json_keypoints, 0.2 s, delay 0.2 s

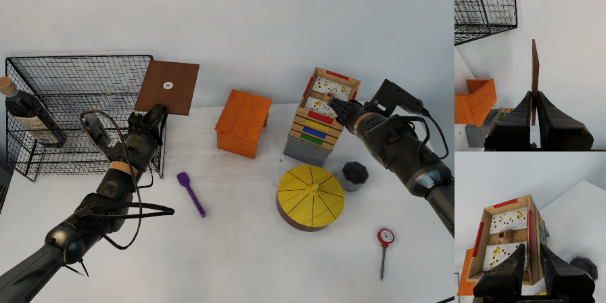R 439 -283 222, 73 -12 -67, -45 -82 -34, 22. L 417 130 284, 93 -37 -1, 1 0 100, 6. Camera 25 15 792, 50 -3 -87, -5 -100 0
{"right": {"points": [351.1, -268.2, 303.4, 448.0, -265.3, 229.7, 429.1, -299.7, 215.3]}, "left": {"points": [306.0, 174.6, 284.5, 417.4, 129.9, 296.6, 417.3, 130.0, 270.7]}}

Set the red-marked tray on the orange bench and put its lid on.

{"right": {"points": [350.7, -268.0, 304.1, 443.4, -274.3, 227.6, 434.4, -290.8, 220.7]}, "left": {"points": [306.1, 174.7, 284.5, 417.5, 129.9, 293.8, 417.4, 130.0, 273.8]}}
